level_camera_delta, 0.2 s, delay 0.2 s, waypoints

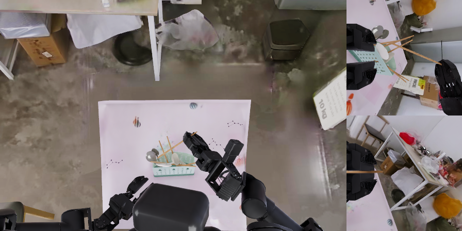R 49 1008 414, -47 31 83, 74 65 18, 4. L -112 1145 269, 60 34 72, 77 0 -64, 21. Camera 1359, -1 90 44, 100 1 0

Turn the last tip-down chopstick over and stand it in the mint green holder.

R488492510506486471496 L501500501501500501501
